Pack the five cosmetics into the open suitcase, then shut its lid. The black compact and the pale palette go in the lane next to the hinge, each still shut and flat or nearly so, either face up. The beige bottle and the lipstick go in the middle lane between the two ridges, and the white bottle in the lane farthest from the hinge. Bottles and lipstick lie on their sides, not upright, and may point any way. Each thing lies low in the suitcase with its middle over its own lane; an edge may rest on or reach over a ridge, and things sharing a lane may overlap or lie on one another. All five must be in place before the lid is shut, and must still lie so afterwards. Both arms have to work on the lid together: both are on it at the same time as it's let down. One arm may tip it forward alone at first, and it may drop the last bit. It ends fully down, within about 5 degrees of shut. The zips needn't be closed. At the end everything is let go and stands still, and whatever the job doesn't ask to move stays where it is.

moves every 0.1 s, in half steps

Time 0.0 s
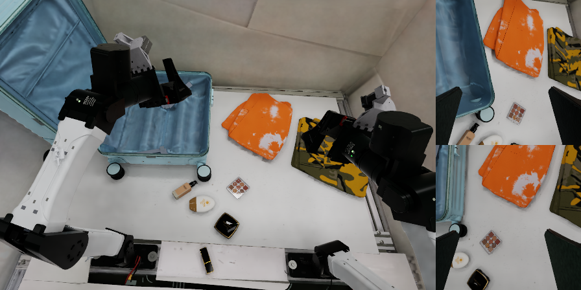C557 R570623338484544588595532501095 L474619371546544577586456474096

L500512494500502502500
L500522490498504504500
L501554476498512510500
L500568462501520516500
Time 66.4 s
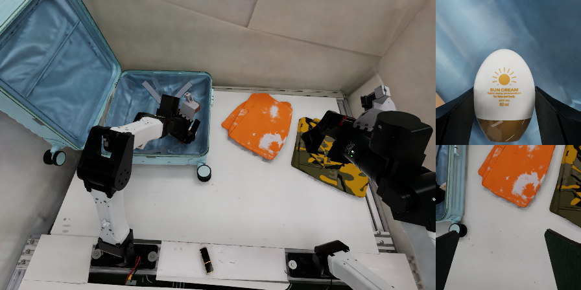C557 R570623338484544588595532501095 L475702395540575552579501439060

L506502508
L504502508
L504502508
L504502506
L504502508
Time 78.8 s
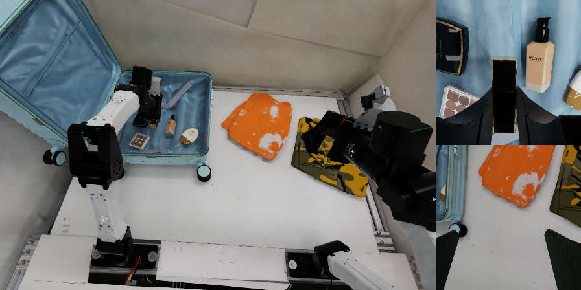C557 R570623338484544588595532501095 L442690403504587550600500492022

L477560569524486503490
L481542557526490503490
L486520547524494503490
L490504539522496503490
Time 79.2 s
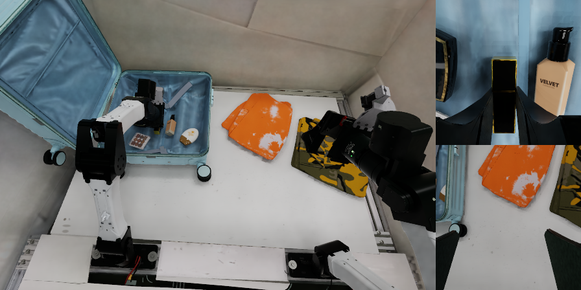C557 R570623338484544588595532501095 L442702405503586551600500494022

L495496532518496503490
L501496524512498503490
L499490522510498504490
L497486524512498503490
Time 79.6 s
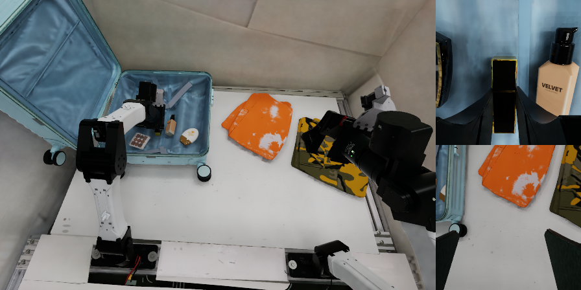C557 R570623338484544588595532501095 L442704405503586552600500494022

L495482526512498503490
L493482526512496503490
L493482524512496503490
L493482524512496503490
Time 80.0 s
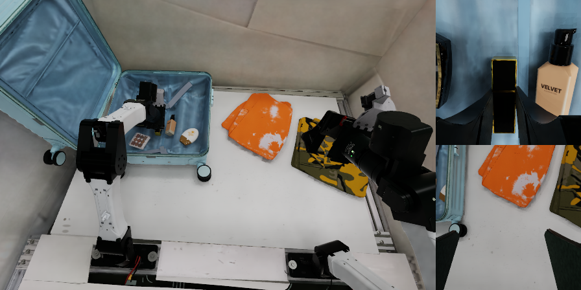C557 R570623338484544588595532501095 L442704405502585552600501495022

L495482524512498501490
L495484520510498502490
L499488514506498500490
L498490508
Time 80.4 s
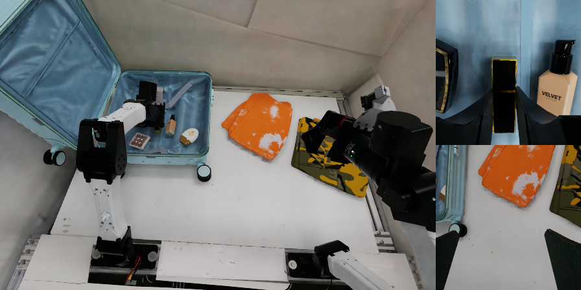C557 R570623338484544588595532501095 L442703408501583555600502496022

L498492506
L500492504
L500492504
L500494504
L500494504
L500494504
L500494504
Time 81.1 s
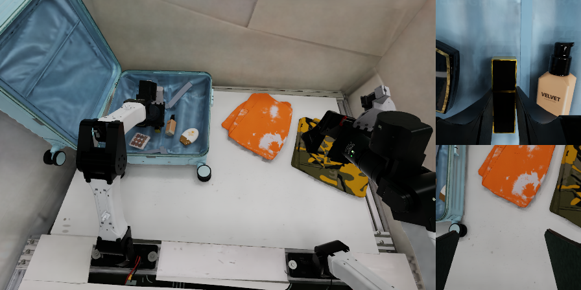C557 R570623338484544588595532501095 L442703408501583556600502496022

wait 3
L500504496
L500502496
L500502496
L500504496
L500504496
L500504496
L500502496
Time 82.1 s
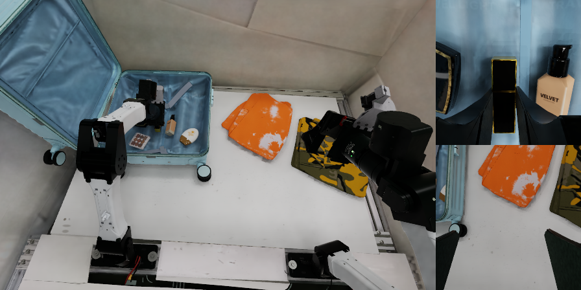C557 R570623338484544588595532501095 L442702409501583556600502496022

L502502498500502500515
L502502498500502500515
L502502498500502500514
hold
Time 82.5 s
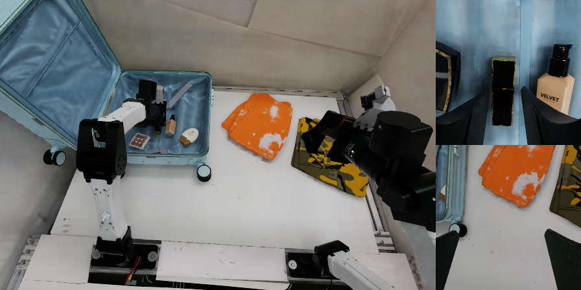C557 R570623338484544588595532501095 L442702408501583556600502496035

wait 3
L500488498
L500476498
L500438496
L500398494
L501342482
